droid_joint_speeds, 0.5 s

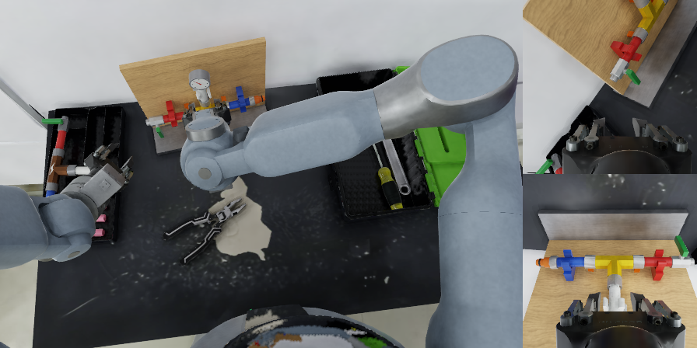R joints -144 -79 99 102 -46 -11 -70, 558 84 187, 74 8 -67, -10 99 0, 41. L joints 108 55 -26 -124 -84 -10 -36, 493 279 125, 72 -10 -68, -60 -57 -55, 40. Camera 111 15 940, 34 -4 -94, -12 -99 0

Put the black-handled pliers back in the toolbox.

[0.04, 0.01, 0.03, 0.04, 0.03, 0.02, -0.03, 0.59, 0.00, 0.00, 0.00, 0.00, 0.00, 0.00, 0.00, 0.61]
